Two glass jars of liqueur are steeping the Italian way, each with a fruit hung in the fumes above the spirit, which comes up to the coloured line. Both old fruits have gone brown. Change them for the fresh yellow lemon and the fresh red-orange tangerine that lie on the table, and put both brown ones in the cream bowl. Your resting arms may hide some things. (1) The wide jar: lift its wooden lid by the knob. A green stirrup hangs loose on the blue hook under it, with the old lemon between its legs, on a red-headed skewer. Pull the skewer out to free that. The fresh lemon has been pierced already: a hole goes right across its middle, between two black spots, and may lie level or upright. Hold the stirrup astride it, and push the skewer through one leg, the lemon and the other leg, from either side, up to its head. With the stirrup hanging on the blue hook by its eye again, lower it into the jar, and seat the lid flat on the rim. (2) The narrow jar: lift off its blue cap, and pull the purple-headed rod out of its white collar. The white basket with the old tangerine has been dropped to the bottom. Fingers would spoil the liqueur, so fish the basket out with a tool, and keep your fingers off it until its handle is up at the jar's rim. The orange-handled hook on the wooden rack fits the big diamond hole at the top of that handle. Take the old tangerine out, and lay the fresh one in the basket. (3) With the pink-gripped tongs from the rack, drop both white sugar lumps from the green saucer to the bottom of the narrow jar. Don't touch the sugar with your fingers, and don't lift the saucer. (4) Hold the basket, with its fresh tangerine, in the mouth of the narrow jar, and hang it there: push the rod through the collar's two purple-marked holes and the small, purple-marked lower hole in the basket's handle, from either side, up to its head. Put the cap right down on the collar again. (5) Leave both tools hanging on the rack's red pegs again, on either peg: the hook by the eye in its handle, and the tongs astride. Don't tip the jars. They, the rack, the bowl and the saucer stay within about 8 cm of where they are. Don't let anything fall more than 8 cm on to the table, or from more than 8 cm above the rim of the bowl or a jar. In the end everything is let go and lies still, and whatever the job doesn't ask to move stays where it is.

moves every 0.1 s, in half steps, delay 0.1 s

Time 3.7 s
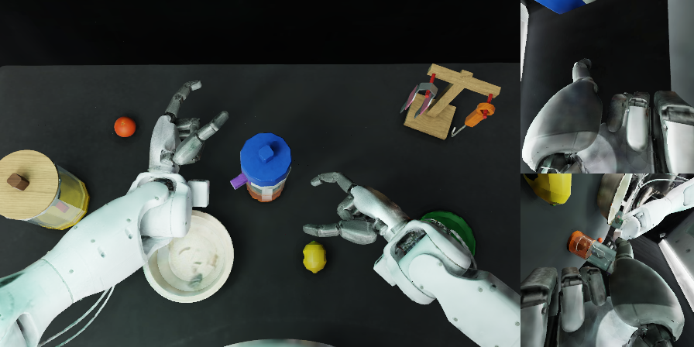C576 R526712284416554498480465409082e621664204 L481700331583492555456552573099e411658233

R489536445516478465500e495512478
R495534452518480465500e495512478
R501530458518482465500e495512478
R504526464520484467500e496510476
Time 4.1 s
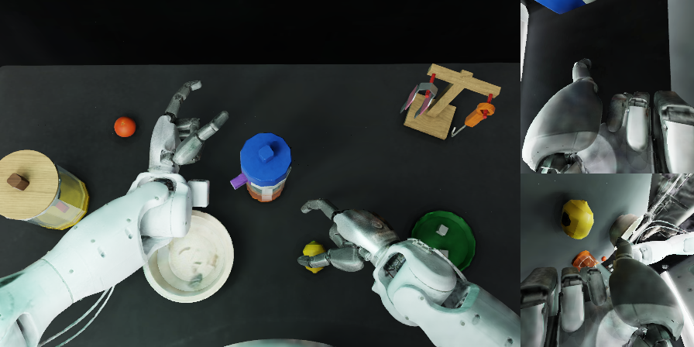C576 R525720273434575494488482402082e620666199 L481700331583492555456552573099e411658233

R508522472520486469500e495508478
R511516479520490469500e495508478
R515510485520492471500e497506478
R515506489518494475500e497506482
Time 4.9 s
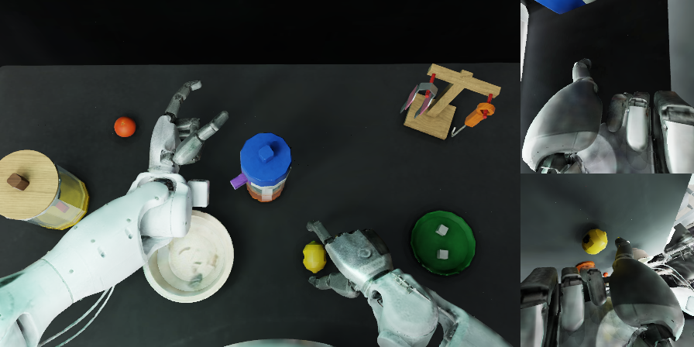C576 R529725266467594510499511401082e619669192 L481700331583492555456552573099e411658233

Re500500498
hold
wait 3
R500506500
R500512500
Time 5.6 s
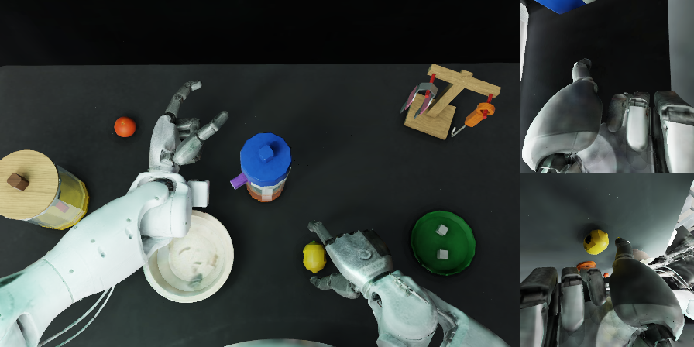C576 R530725266469594511499512401082e618669191 L481700331583492555456552573099e411658233

R500514500
R500512500
R500512500502498498500
R500510500
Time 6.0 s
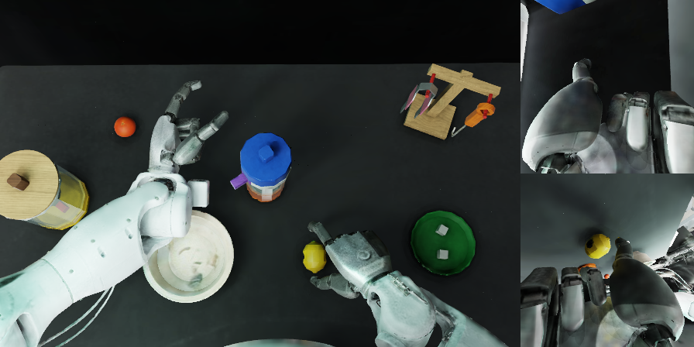C576 R530727266469594512500512401082e618670191 L481700331583492555456552573099e411658233

R498508500
R498508500
R500508500
R500506500
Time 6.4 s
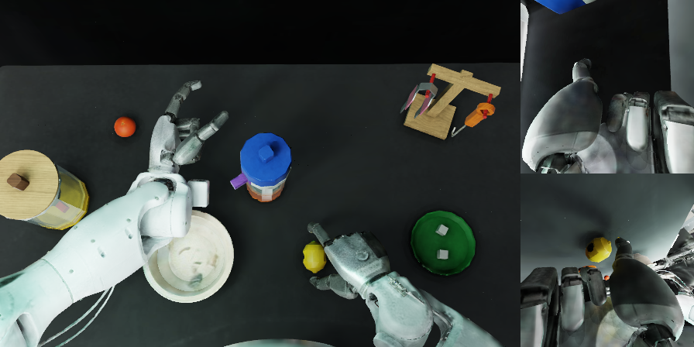C576 R530729266469594512500513401082e617670191 L481700331583492555456552573099e411658233

R500506500
R498508500
R498508500
R500506500
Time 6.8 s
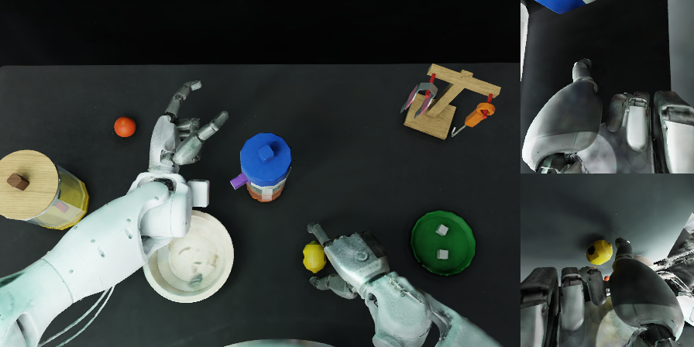C576 R530731266470594512500513401082e617671191 L481700331583492555456552573099e411658233

R500504500
R500506500
R500508500
R498506500
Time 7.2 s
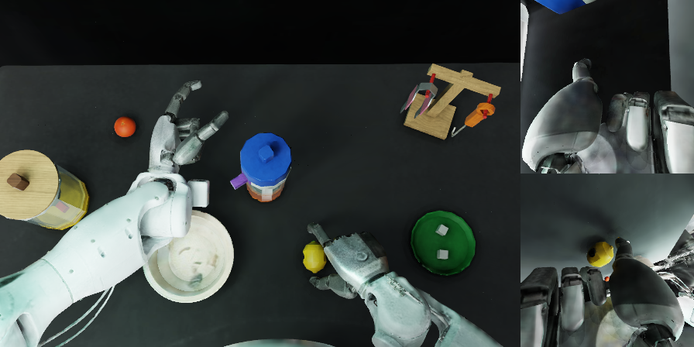C576 R530732266469594512500513401082e617671191 L481700331583492555456552573099e411658233

R498506500
R500504500
hold
hold
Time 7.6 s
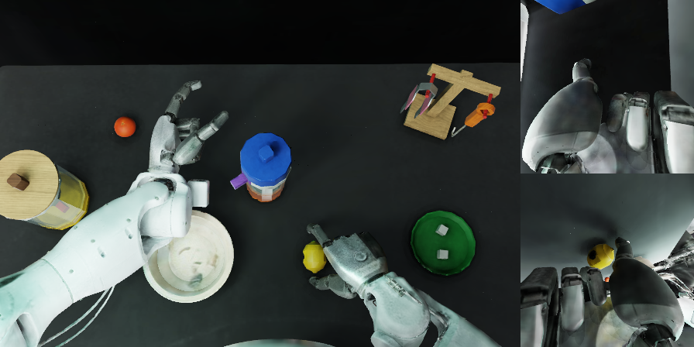C576 R530733266469594512500513401082e616672191 L481700331583492555456552573099e411658233

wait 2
R500500500500498500460
R500500500500498500460
R500500502500500500460
R500500500500500500460
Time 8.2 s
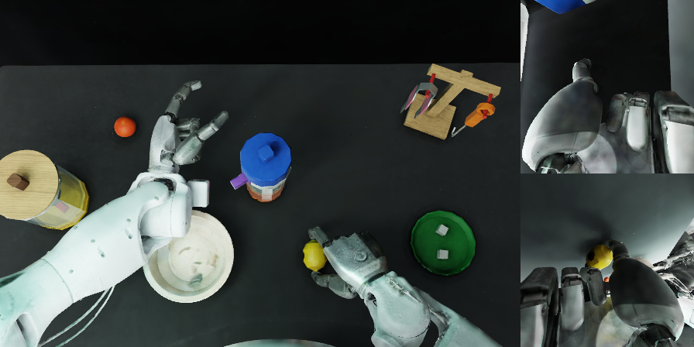C576 R530733266469594512501513401058e617671191 L481700331583492555456552573099e411658233

R500500500500500500460
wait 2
R500494500
R500486500
R500484500
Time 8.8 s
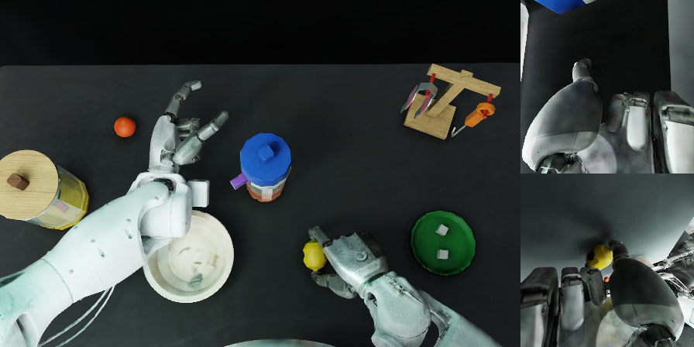C576 R530732267469594512501513401058e617671191 L481700331583492555456552573099e411658233

R500486500
R500492500
hold
hold
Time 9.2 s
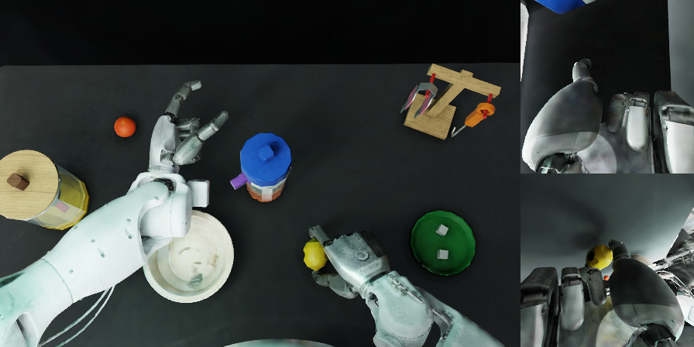C576 R530730267469594512501513401058e617671191 L481700331583492555456552573099e411658233

hold
R502500500e500500496
R506496502500500504490e497502486
R512494505499502508490e496504472
R526494508501504508490e493506459
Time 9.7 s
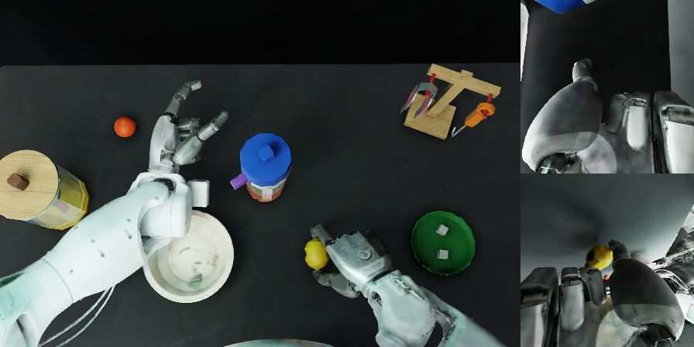C576 R531729267467594512500513401058e617671188 L481700331583492555456552573099e411658233

R540496504502504506490e491504447
R554500501500506506490e490500439
R566504496500508504490e488496433
R579506489500508500490e488490431
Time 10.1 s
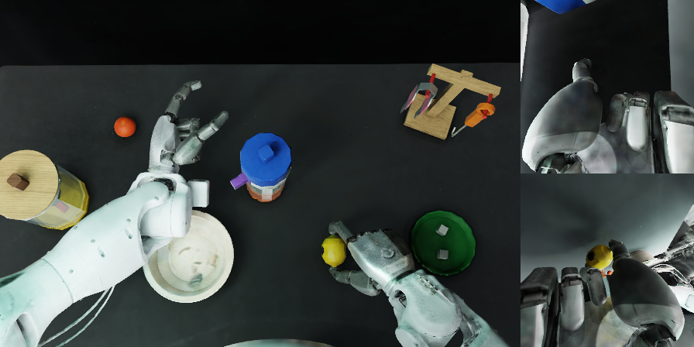C576 R541728268463592514496513401058e615671177 L481700331583492555456552573099e411658233

R585508483498508496490e490484435
R586508477498506494490e490480441
R576508475498504494490e491480449
R560506478496504496490e494482464
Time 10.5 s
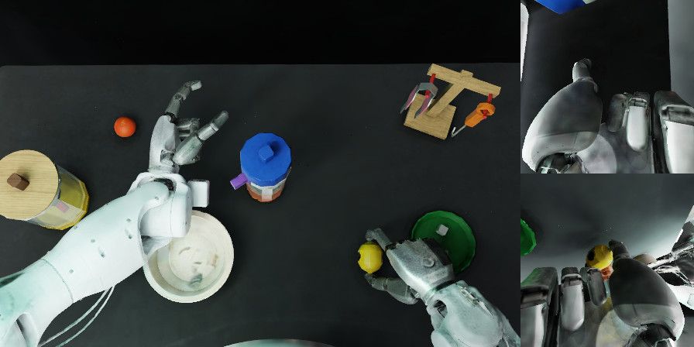C576 R558730264467593515491513401058e613668165 L481700331583492555456552573099e411658233

R537504486e495488478
R514502495e499496492
R504502498
hold
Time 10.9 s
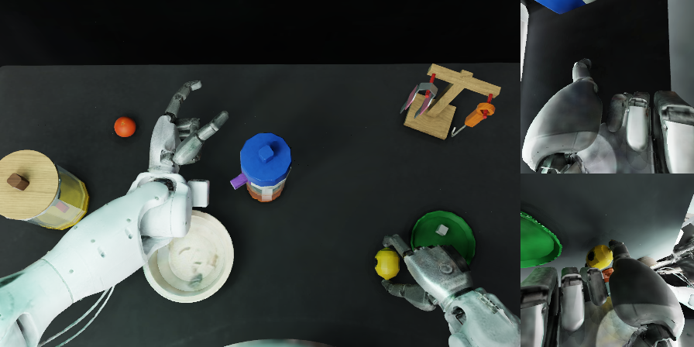C576 R564730262468594514490511401058e612666161 L481700331583492555456552573099e411658233

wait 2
R500508500500500498490
R500518500
R502518500e525484522
R502508500e527480520
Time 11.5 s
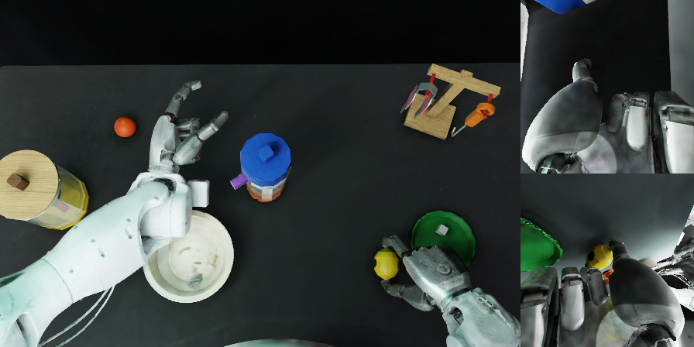C576 R564732262469594514490511401058e612666161 L481700331583492555456552573099e411658233

hold
R500502500500500498527
R500502500500500498527
R502502498500500500521
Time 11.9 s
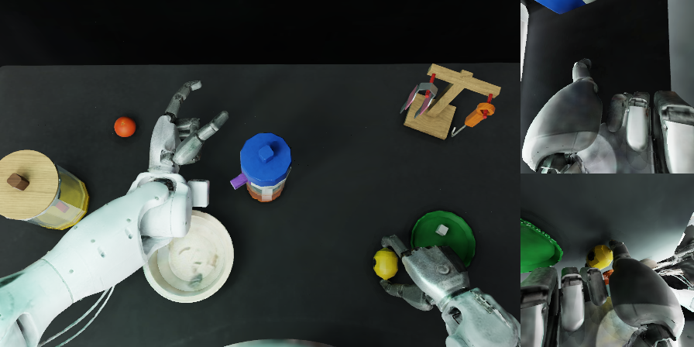C576 R564733262469594514490512401068e615664164 L481700331583492555456552573099e411658233

hold
hold
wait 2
R500480500
R500464500
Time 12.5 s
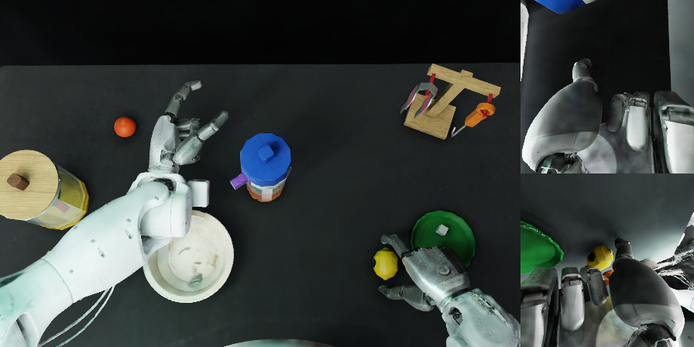C576 R565733262469594514490512401079e616663164 L481700331583492555456552573099e411658233

R500460500e529462510
R500460500e533458514
R500476500
R500496498
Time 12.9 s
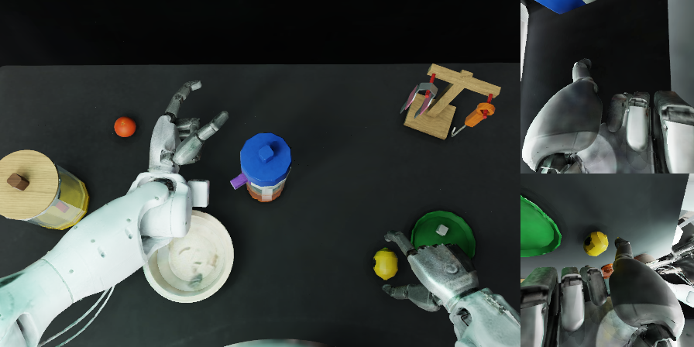C576 R564725262469594515490512401079e620657165 L481700331583492555456552573099e411658233

hold
hold
L500500500500500500460
L500500500500500500460
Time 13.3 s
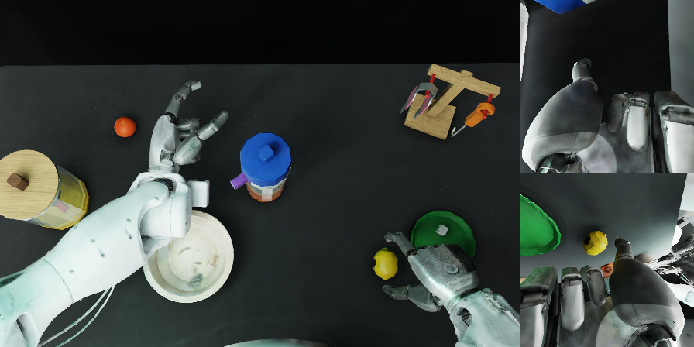C576 R564724262469594514491512401079e620657165 L481700331583492555456552573086e411658233

L500500500500500500471
L500500500500500500489
L500500500500500500495
hold
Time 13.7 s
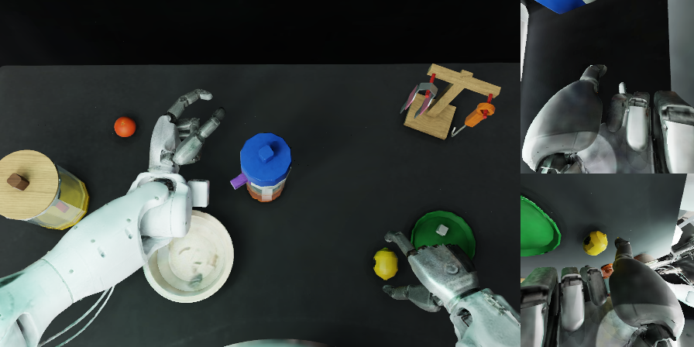C576 R564724262469594514490512401079e620657165 L481700331583492555456552573044e411658233

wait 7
L502498500e500498502
L510496499500506504500e500490506
L520490497499512508500e497480512
L526488494497516514500e495468518
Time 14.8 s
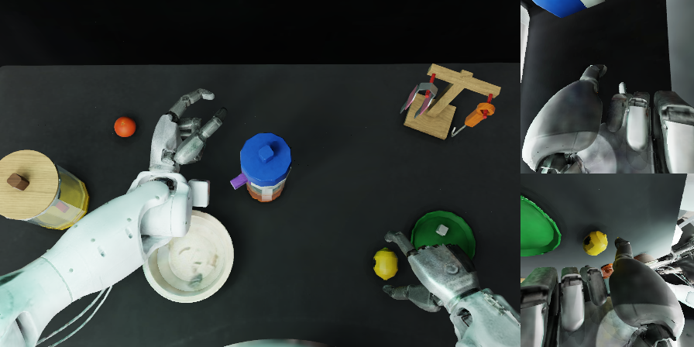C576 R564724262469594514490512401079e620657165 L482699331584493554457552574044e411658233

L531486492497518518500e495458522
L527486490495520522500e493448524
L521490485494522528500e491440523
L509494485494522532500e491432521
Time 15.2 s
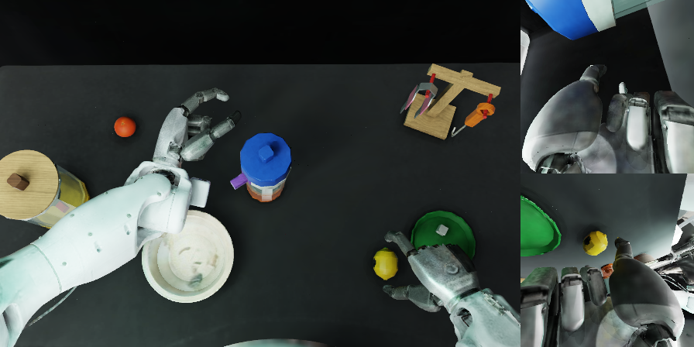C576 R564724262469594514490512401079e620657165 L489697328591508540461548578044e409647238

L495498484492520536500e491424517
L475502482491518542500e489418511
L453504481491514546500e488414503
L431504482489508547500e488410497
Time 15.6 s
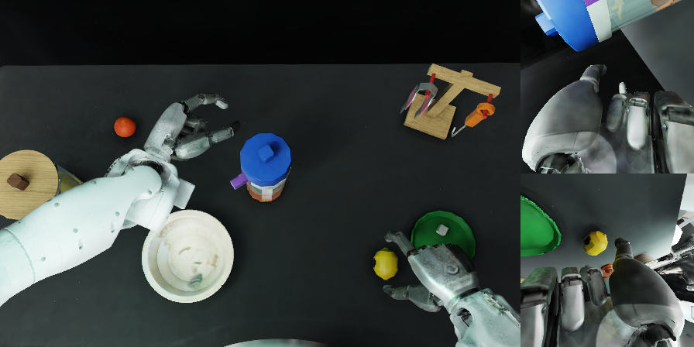C576 R564724262469594514490512401079e620657165 L486697324590537525460542581044e407631241

L411502484489502547500e489410489
L391498485489498549500e487412479
L375492482489494549500e488414471
L363486479489488545500e488418463
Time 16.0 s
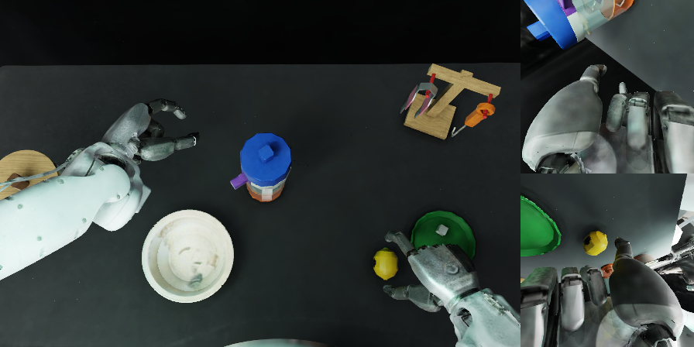C576 R564724262469594514490512401079e620657165 L465698320570569519447532578044e404612238

L355480475489482543500e489424457
L354472469489480541500e489430451
L358468463490478537500e489438449
L366466458492476534500e489446447
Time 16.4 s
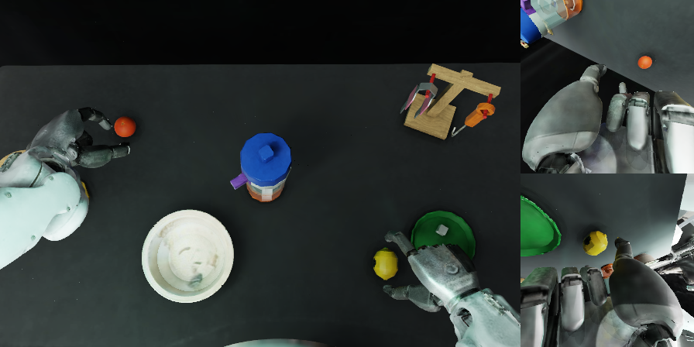C576 R564724262469594514490512401079e620657165 L435694313542589520429519568044e402597229

L379466454492476528500e491454447
L391468453493478524500e491462449
L407472454495480520500e493470455
L425478457495482516500e494478462
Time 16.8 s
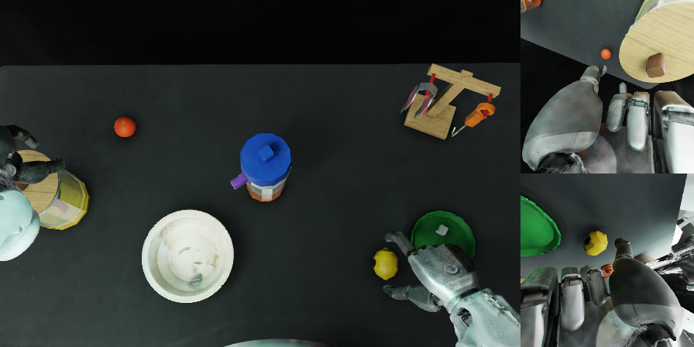C576 R564724262469594514490512401079e620657165 L410688303520596519416506554044e400588219

L440482464495484512500e494484468
L458486473498488508500e496490476
L477492485498494504500e499494486
L492498494e500498496
